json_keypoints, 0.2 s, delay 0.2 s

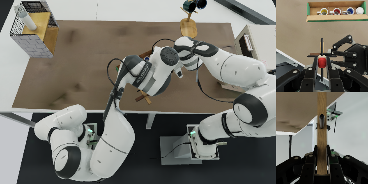R 246 -26 190, -45 79 -41, -87 -49 1, 19. L 242 -20 291, 31 18 -93, 49 -87 0, 19. Camera -203 21 1079, 40 0 -92, 1 -100 0
{"right": {"points": [299.5, -121.0, 239.5, 262.6, -16.4, 189.8, 228.8, -35.3, 190.2]}, "left": {"points": [205.0, -41.7, 403.1, 251.4, -37.4, 290.8, 232.3, -3.5, 291.0]}}

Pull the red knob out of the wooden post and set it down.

{"right": {"points": [297.3, -119.9, 233.7, 252.4, -20.3, 182.9, 234.6, -30.4, 183.0]}, "left": {"points": [202.4, -37.2, 446.0, 243.5, -25.0, 333.4, 233.5, -7.3, 333.5]}}
